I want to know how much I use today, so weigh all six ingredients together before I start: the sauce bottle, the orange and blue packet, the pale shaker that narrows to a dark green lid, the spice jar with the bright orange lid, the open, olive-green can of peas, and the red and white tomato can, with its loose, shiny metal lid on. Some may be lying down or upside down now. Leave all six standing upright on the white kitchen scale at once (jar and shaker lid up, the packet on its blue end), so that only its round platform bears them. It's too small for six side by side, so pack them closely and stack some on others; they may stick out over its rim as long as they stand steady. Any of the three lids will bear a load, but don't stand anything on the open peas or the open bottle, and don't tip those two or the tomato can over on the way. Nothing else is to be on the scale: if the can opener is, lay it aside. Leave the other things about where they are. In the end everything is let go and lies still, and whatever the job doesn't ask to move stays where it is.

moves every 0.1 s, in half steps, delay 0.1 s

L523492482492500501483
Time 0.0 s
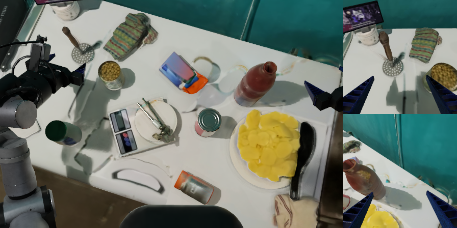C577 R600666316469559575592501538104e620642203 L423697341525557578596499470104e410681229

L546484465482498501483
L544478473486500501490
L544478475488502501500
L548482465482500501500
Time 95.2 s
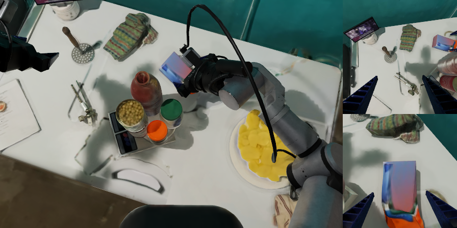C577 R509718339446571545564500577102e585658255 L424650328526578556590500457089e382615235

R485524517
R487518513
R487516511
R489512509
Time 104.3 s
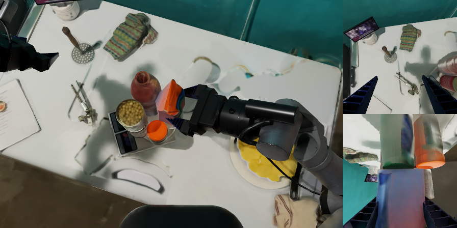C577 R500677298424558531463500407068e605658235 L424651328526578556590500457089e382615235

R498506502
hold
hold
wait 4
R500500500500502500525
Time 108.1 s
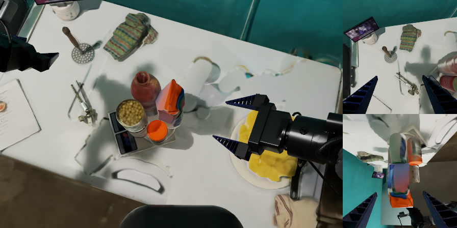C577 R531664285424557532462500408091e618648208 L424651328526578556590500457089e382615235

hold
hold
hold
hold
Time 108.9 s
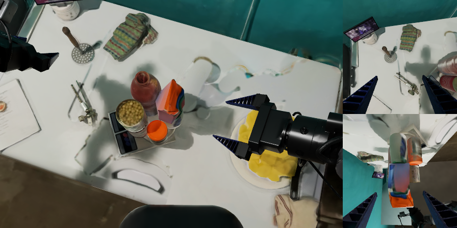C577 R532664285424557532462500408091e618648208 L424651328526578556590500457089e382615235

hold
hold
hold
hold
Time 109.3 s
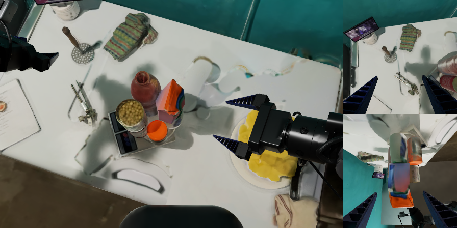C577 R532664285424557532462500408091e618648208 L424651328526578556590500457089e382615235

done
